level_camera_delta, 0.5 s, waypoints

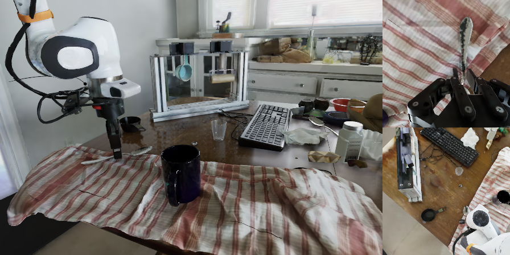R -221 305 596, 0 100 0, -32 0 95, 21. Camera 337, -1 37 93, 100 3 0

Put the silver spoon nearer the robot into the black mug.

R505508503501499500501
